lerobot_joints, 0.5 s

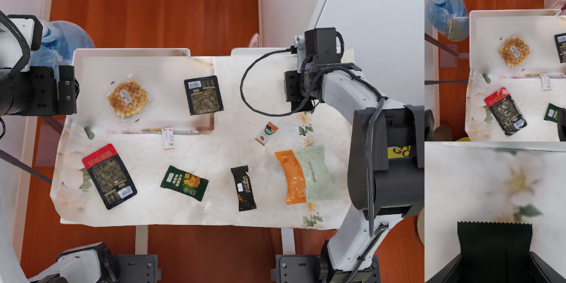R joints 4 111 65 -20 -1 -2, 425 -196 14, 41 5 -91, 11 -99 0, 47. L joints 13 76 99 -84 6 11, 273 270 315, 49 0 -87, -1 -100 0, 98. Camera 1 1 864, 32 1 -95, 0 -100 -1
{"right_j1.pos": 4.2, "right_j2.pos": 110.6, "right_j3.pos": 65.2, "right_j4.pos": -20.5, "right_j5.pos": -0.9, "right_j6.pos": -2.0, "right_grip.pos": 48, "left_j1.pos": 12.5, "left_j2.pos": 76.2, "left_j3.pos": 98.8, "left_j4.pos": -83.9, "left_j5.pos": 6.2, "left_j6.pos": 11.2, "left_grip.pos": 100}

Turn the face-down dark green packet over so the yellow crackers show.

{"right_j1.pos": 4.2, "right_j2.pos": 105.1, "right_j3.pos": 65.2, "right_j4.pos": -22.1, "right_j5.pos": -1.6, "right_j6.pos": -1.4, "right_grip.pos": 42, "left_j1.pos": 11.9, "left_j2.pos": 76.9, "left_j3.pos": 96.4, "left_j4.pos": -78.9, "left_j5.pos": 8.5, "left_j6.pos": 6.5, "left_grip.pos": 100}
